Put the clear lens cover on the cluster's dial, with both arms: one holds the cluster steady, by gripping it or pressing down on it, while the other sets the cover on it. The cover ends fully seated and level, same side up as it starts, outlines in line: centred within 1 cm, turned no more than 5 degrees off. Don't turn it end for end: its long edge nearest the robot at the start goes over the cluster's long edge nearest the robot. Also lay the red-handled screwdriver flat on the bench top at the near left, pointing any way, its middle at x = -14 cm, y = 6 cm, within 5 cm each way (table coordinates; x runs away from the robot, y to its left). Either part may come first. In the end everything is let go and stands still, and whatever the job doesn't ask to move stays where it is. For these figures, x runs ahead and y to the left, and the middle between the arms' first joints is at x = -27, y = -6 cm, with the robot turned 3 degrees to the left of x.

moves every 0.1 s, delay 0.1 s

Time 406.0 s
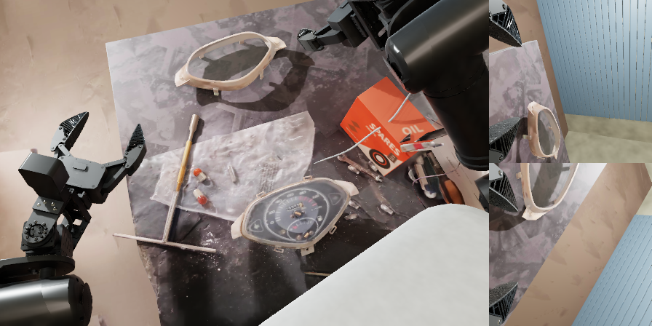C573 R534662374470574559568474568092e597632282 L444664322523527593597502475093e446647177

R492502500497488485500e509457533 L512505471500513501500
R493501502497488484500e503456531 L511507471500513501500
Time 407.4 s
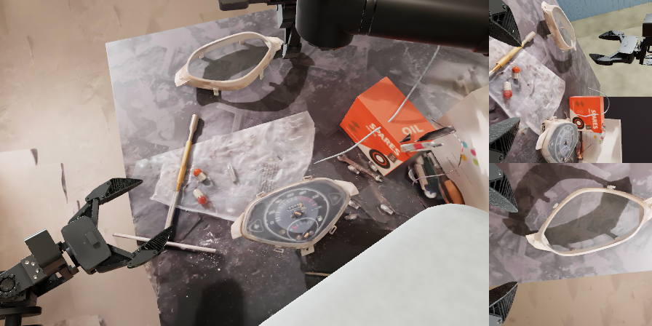C573 R518669371494595531486468594092e583587306 L468670283577528557558506418093e433634163

R488506501494484497500 L526508474499514500500
R492506503493487500500 L526508477500513501500
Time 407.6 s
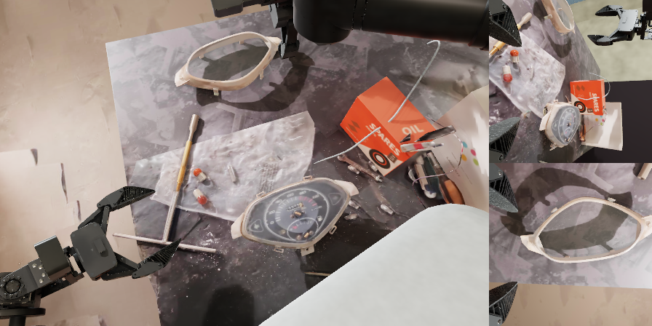C573 R515671371493596526473473593092e581586306 L473672278583529549549506413093e432633163

R492506501494489502500 L522506481500511501500
R496505502495492503500 L518505484500509500500
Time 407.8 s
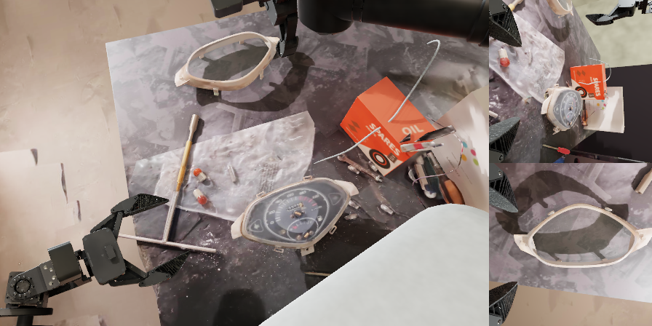C573 R512672371490597520464478591092e580586306 L478673273586529541541507409093e432633163

R498505500497495502500 L510503491500505500500
R499503501497497502500 L509503493500504500500
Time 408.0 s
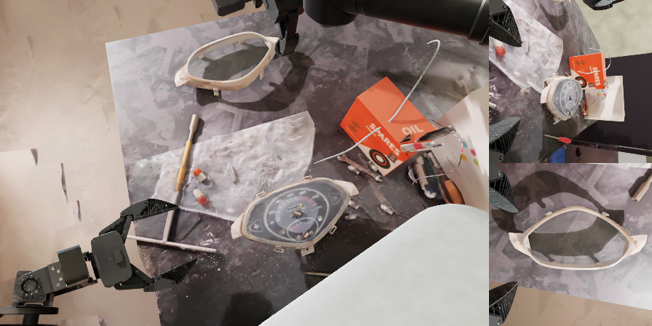C573 R511673371487598517459480589092e580586306 L481674271588529537536507407093e431633164

R497503500497496502500 L509502492500505500500
R497503501497496502500 L510502492500505500500
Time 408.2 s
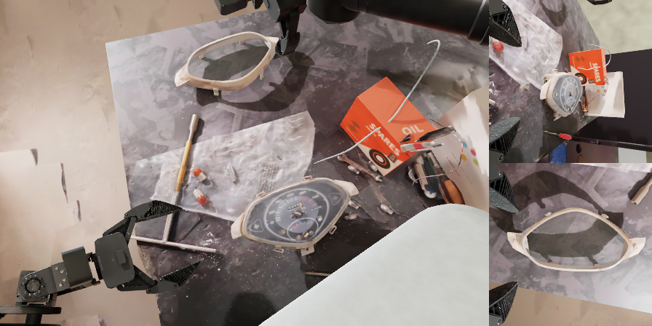C573 R511673371486598514457481588092e580587306 L483674269589529534534507406093e431633164

R496503499497496501500 L507502494500504500500
R497502500498497501500 L507502494500503500500
